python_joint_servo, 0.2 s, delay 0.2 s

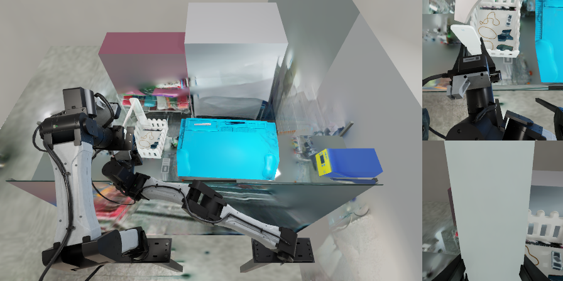R joints 70 165 141 13 62 8, 374 330 108, 99 13 -9, 13 -99 3, 39. L joints 12 76 98 -85 5 11, 269 289 303, 47 0 -88, -2 -100 -1, 98. Camera -104 0 886, 54 0 -84, 0 -100 0
right.servo_j([1.216, 2.880, 2.459, 0.229, 1.077, 0.134])
right.gripper.move(0.039)
left.servo_j([0.205, 1.330, 1.711, -1.477, 0.094, 0.200])
left.gripper.move(0.098)

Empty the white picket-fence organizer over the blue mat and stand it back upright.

right.servo_j([1.216, 2.876, 2.459, 0.229, 1.078, 0.133])
right.gripper.move(0.000)
